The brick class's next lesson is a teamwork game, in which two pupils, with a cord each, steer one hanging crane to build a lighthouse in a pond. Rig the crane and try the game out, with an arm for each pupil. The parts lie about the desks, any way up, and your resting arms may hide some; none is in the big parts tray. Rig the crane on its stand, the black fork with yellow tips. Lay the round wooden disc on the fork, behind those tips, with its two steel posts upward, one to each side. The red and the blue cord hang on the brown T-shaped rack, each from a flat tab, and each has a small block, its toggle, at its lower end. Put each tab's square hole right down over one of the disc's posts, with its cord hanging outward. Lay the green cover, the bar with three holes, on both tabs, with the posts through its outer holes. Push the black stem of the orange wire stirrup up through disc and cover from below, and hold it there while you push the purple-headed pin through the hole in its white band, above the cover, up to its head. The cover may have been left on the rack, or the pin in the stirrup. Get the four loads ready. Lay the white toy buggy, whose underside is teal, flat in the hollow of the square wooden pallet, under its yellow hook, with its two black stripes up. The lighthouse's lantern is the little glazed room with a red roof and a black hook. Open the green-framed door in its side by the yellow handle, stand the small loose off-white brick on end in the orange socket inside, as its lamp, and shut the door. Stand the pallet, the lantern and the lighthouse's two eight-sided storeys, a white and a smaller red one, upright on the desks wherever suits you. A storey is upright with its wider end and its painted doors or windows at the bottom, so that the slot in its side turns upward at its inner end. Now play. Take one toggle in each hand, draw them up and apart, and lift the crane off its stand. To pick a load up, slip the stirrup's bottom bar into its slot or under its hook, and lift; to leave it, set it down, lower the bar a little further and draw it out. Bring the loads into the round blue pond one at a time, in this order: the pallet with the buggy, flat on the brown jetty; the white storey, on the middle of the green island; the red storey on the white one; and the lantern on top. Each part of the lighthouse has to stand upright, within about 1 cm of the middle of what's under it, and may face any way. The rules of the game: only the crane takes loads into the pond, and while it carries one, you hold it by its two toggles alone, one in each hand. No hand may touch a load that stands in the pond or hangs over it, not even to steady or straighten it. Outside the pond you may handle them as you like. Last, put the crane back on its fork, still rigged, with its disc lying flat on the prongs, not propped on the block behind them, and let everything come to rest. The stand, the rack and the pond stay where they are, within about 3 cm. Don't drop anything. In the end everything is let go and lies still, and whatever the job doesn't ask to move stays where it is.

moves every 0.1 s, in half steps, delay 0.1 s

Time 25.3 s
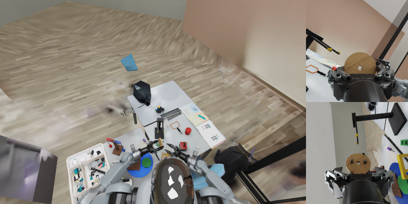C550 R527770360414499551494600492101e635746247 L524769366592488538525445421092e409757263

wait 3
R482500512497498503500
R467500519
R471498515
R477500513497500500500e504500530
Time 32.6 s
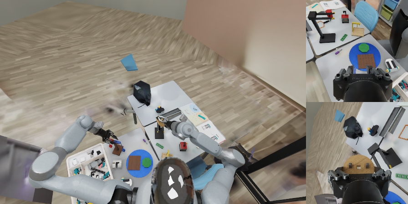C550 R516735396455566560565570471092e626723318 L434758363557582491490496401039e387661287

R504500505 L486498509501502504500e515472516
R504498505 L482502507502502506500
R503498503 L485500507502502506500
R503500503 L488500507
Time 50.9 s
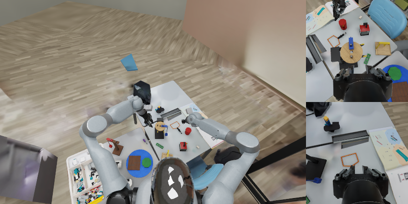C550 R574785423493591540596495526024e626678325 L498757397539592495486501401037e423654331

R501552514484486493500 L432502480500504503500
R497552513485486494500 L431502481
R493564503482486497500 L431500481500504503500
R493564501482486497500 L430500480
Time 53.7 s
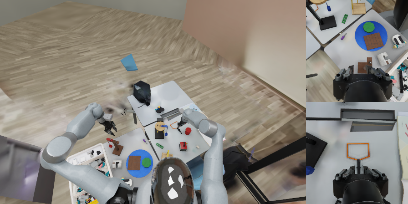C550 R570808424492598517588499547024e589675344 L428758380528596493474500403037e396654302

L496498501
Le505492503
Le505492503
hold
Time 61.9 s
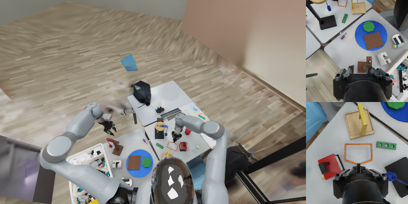C550 R554812386491598482409499541010e596680343 L428758380528596493475500403037e396653302

R492510496502492499491
R492508499502492499491
R494504499e509514498
Re513512497
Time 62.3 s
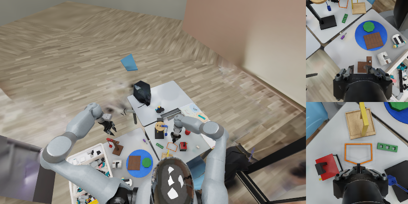C550 R552814386493598482407500537010e596681343 L428758380528596493475500403037e396653302

hold
hold
hold
R503510500
R502520499
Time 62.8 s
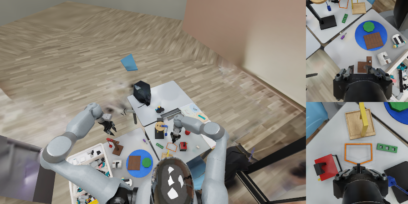C550 R553814386493598483407500537010e597684343 L428758380528596493475500403037e396653302

R500522497
R499516498e509526498
R499514498e513526497
R496514498
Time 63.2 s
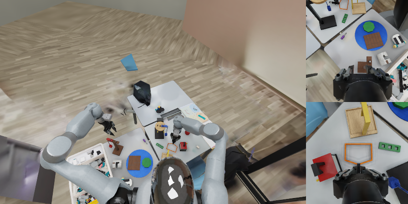C550 R553818386493598483407500537010e598687343 L428758380528596493475500403037e396653302

R497512500
R498510501
R497508500
R497508500e509518498
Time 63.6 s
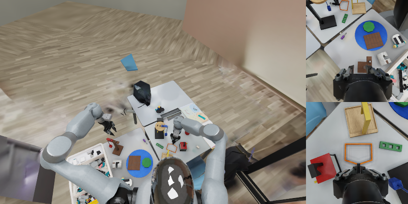C550 R553820386493598483407500538010e599690343 L428758380528596493475500403037e396653302

R497504500e510516497
R497502497
hold
hold
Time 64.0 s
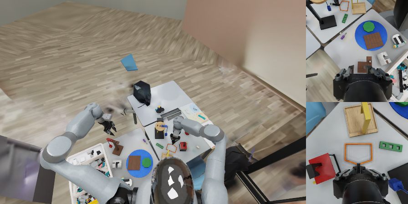C550 R552821386493598483407500537010e599691342 L428758380528596493475500403037e396653302

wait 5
R498500501500500500515
R498500501500500500515
R500500500500500500512
hold
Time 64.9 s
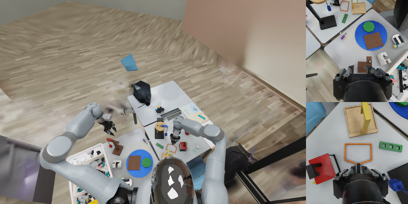C550 R552821386493598483407500537022e600691342 L428758380528596493475500403037e396653302

hold
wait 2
R501476504 L481500495500502503500
R505452509 L461502490
R503446513 L452502488501502502500
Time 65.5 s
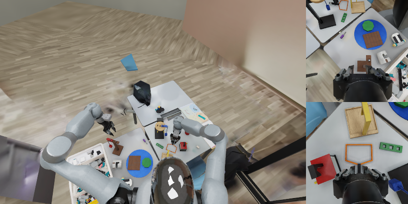C550 R553817386493598482407500537023e600690342 L424758379527596493473500404037e396654301

R502458512e519488492 L452502488
R499470506e518498493 L460500489498502501500e501492492
R498476504 L467500491e506486498
R500484500 L476500496
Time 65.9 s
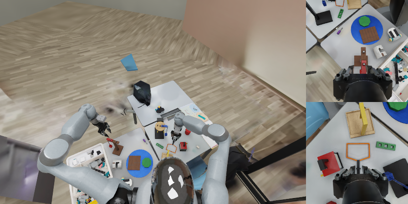C550 R553810388493598483407500537023e603687341 L415758377526596492472499404037e394654298

R498490501 L482500497
R498496501 L483500495501500502500
L483502495e506486498
L488502494e510484502
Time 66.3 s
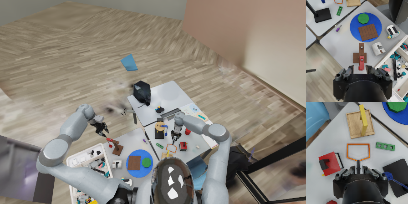C550 R553809388493598483407500537023e603686341 L413758376526596493472500404037e394653298

L488502494
Re507508497 L487500497
Re507510497 L487500497
L490500498
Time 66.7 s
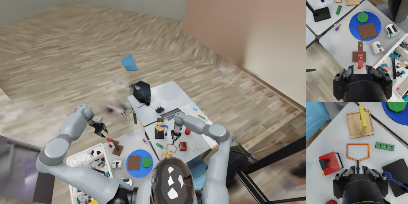C550 R553808388493598483407500537023e604687340 L410758376525596493472500404037e396651298

R502504499 L495500497e507490502
Le508490504
hold
hold
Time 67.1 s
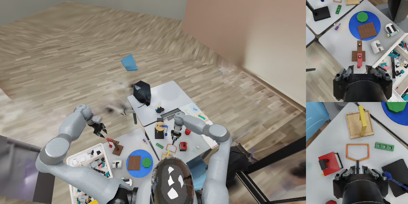C550 R553808388493598483407500537023e604687340 L410758375525596492472500404037e396651298

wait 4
L506522498500502500500
L512540496
L511534491
L508526494
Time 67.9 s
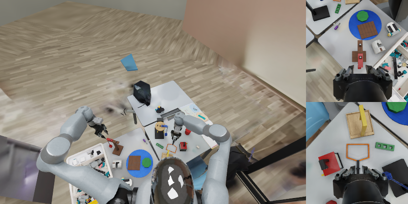C550 R553809388493598483407500537023e604688340 L411763375525596492471500404037e396651299

L506528495
L507528492
L505522493
L505518496
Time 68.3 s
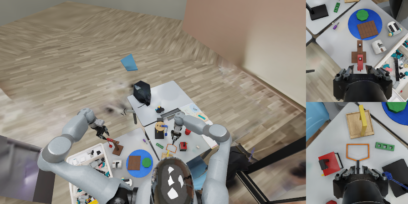C550 R553809388493598483407500537023e604688340 L412768374525596493471500404037e396653300

L503512497
L502510499
L502512499
L503516497
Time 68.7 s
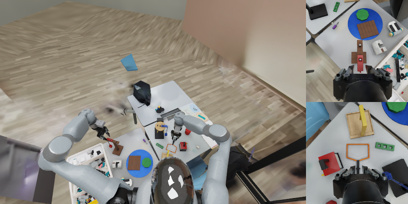C550 R553809388493598483407500537023e604688340 L413770374525596493471500404037e396653301

L505516496
L503510497498502501463
L502504499500502500463
L500500500500500500474
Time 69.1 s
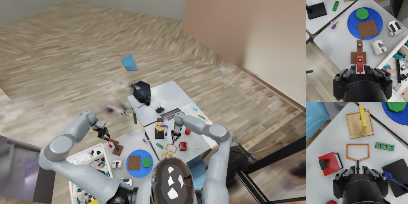C550 R553809388493598483407500537023e604688340 L413772374525596492470500405017e396654302

L499500498500500500483
L500500500500500500483
L500500500500500500483
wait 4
R500492497498508504522 L501474502
R502484496497518505522 L503448500
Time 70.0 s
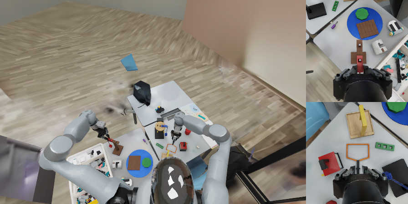C550 R553808388491598482409499541035e606687339 L414768374525596492470500405017e397653302

R505480493497522505515 L528460516502502499490
R501476494495522507505 L554486526
R501476494495524507500 L567494528499506498490
R500476497497524505500e532504482 L567496528500508497490
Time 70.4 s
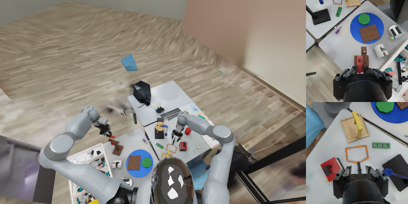C550 R554805386484597481417497555044e610687337 L422764378526596492468501405017e399650304

R499476496497522505500e532504482 L565500530500506497490
R495480494496522508500 L565502530500504497490
R498490491497514505500 L543502522
R498488494497514505500 L542500520
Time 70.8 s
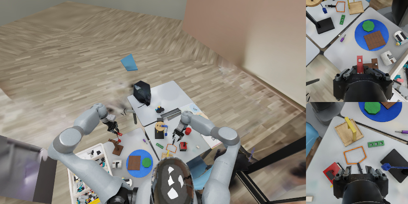C550 R555801386478596481426496567045e616687334 L435764384528596491464502407018e405649311

R493484495497520505500 L556502524502502499490
R499482496497522505500 L570500529
R497486497499514506500 L542500517
R493488498499514506500 L544500516
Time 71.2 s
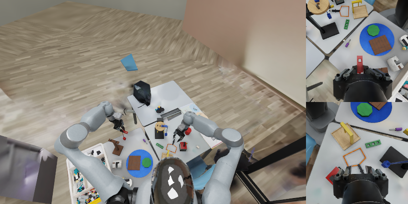C550 R555799384471594483437495578045e620687331 L446764388528596492464503407018e410649317

R489488496497520505500 L556500521500496500490e521506526
R489488496497522505500 L573498523e525506531
R493490498498514504500 L548500515
R492492496501514504500e519508485 L547500513500496500490
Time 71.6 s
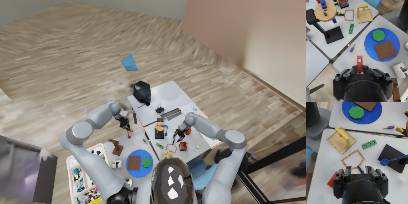C550 R553797384467593485449495586045e623687328 L458763392529596492466503406018e415649322

R486494499499520506500e522510482 L556498519498492501490
R484498490497522505500 L572496519498494501490
R488500492498514504500 L547498513
R487498493498514504500 L546500512500494500490
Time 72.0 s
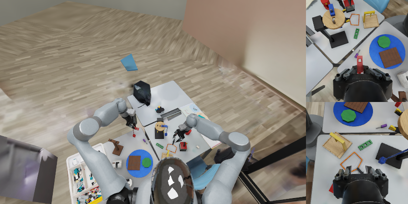C550 R552797383463592489459495591045e626688326 L468763395528596493469502405018e421648326

R482500494498520504500 L558500515498490501490
R480502491498522504500 L572496516498492501490
R485502491498514504500 L547498513500494500490
R484504493498514504500 L546498512501494502490
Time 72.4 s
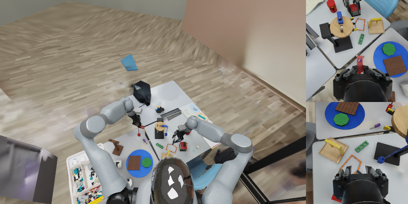C550 R549797382459591493472495596045e629689324 L480762398529596494475502403018e427648330

R481506495498520504500 L558498515500490503490
R478508489498522504500e517522483 L575496516498492501490
R482504491500514503500e513520487 L546500512498494501490
R482504491500510503500 L544498513500494500490
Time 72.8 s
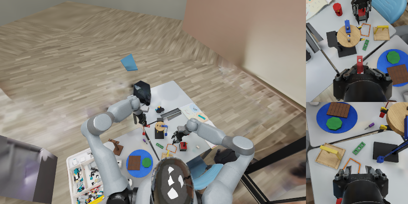C550 R546799381457590498487496599045e631692321 L491761400527596495480500402018e434648334

R485502497500510503500 L554498516501492502490e525510518
R488504494498510504500 L558498515500494503490
R491504495500508503500 L546498512498494501490
R493502495 L528498509
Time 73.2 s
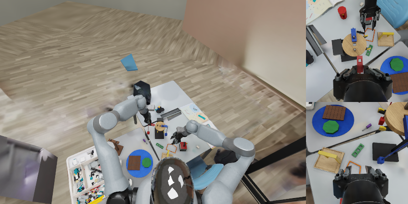C550 R544799381456590501494495600045e632694320 L502761404527596496486500401018e439649337

R493498498 L522500505500496500490
R496498501 L522500505
L522500505
L517500505500496500490
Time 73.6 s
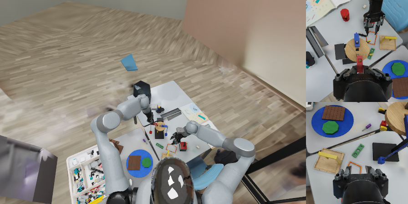C550 R544799381456590501494495600045e632694320 L506760405527596497487500401018e442650338

L514502501e498512507
L514502501e498514507
L514502501
L511500504498498501490
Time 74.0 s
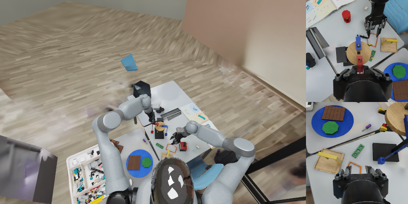C550 R544799381455589501494495600045e632694320 L508760405527596498489501401018e442651339

L511500501
L507500499
hold
hold
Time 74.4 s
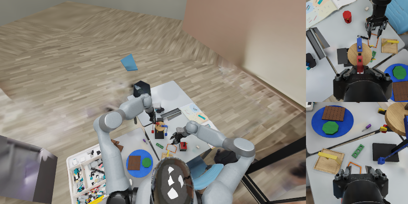C550 R544799381455589501494495600045e632694320 L510760406526596497490500400018e444651340

hold
L503510497499496498490
L503516497
L500516497
L500514497
L499514498
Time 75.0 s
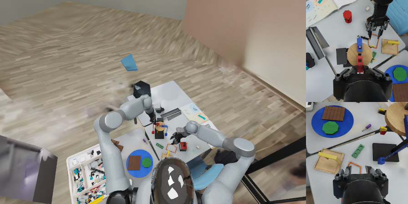C550 R544799381455589501494495600045e632694320 L510763405527596497491500400018e443652340

L499514498
L500514500
L500514500e490514503
L499514498e487514503
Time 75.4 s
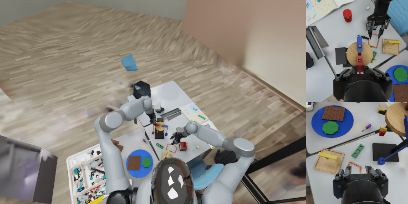C550 R544799381455589501494495600045e632694320 L510766405527596497491500400018e443654341

L500510500
L500510500
L500508500
hold
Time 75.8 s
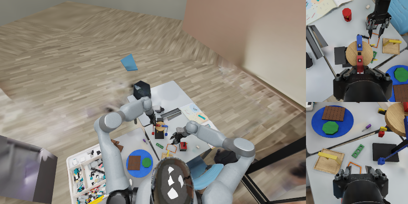C550 R544799381455589501494495600045e632694320 L510767405527596497492499400018e442656341

hold
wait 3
L500500500502498499521
L500500500502498499521
L499498498500500500518
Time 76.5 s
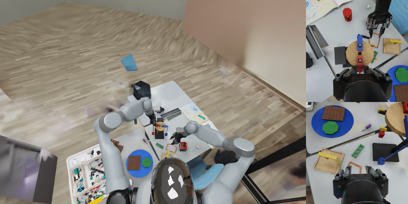C550 R544799381455589501494495600045e632694320 L510768405527596498492500400032e442656341

L500498500500500500506
hold
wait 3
R489502499500508503500 L493474501
R476504499501516507500 L486450501
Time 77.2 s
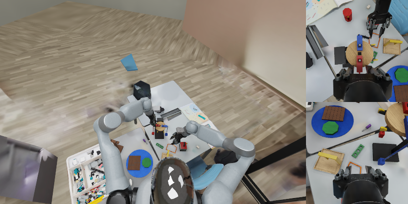C550 R542799382455589503497495600045e633695320 L510766404527596497492500400037e441655340

R465510492499522511500 L481440505
R458512490499528514500 L483444504
R457514488497530513500 L487468503
R460518486498530510500 L493490503
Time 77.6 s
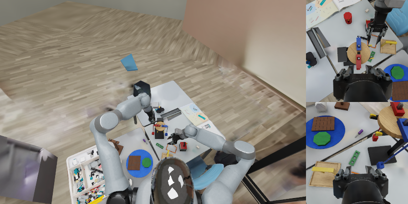C550 R533801382448584515520496598045e634701317 L507755405528596498492501400037e439650338

R466520486497532505500 L496502501
R472522484494530502500
R480514488496516501500
R486514489497512500500
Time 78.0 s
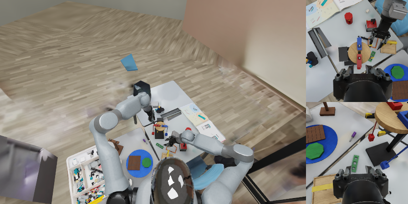C550 R529804380450584521536499593045e634706316 L507755405528596498492500400037e439650337

R491516492497518497500e492494512
R489516486496514498500e488486517
R491510489497510497500
R496506498499508498500
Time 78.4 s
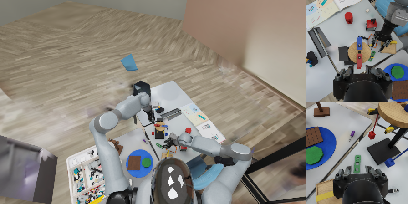C550 R528807379454585525548499588045e633706318 L507755406528596498492500400037e439650337

R494508492499506498500
R497512493497508497500e487480519
R494512489497508497500e483472524
R499508496499506496500
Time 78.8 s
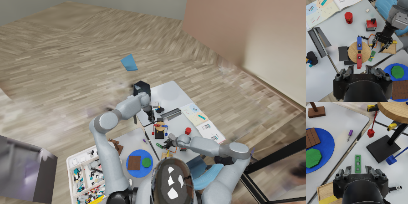C550 R526809378457586527553500585045e631705320 L507755406528596498492500400037e439650337

hold
hold
hold
hold
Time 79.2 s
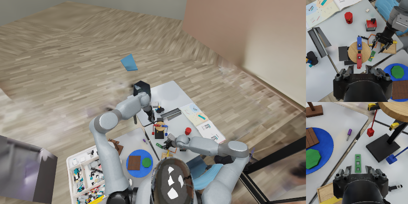C550 R526809378458587527554500584045e629704322 L507755406528596498492500400037e439650337

R491518505
R485534510
R488530507
R493526508e478488523
R493524511500498500500e475482526
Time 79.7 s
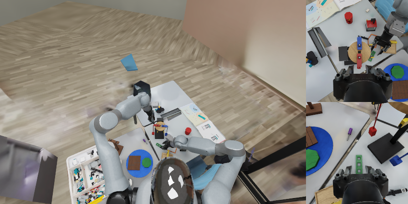C550 R523815379457587526554501584045e626706324 L507755406528596498492500400037e439650337

R496522511
R500516513
R495514507
R497510503e486486514
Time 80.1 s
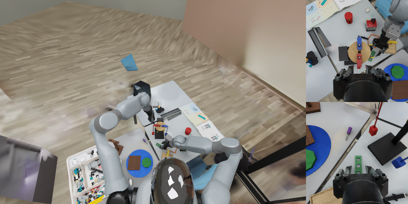C550 R522818381458587526553500585045e622704328 L507755406528596498492500400037e439650337

R498510501e484482515
R501508507
R499510508
R496510508
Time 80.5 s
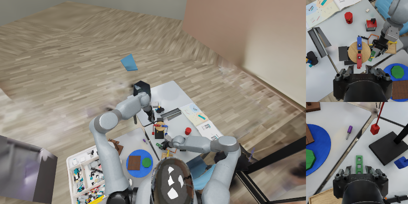C550 R521820381458587526553500585045e620703330 L507755406528596498492500400037e439650337

R498508504
R500504500500500500460e492490506
R500502500500500500460e495488507
R503500503502500499466
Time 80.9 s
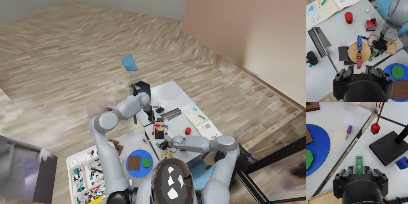C550 R520822381458587526553500585023e619703331 L507755406528596498492500400037e439650337

R501498504503500500477
R501498502501500502477
R501500502500500500477
hold
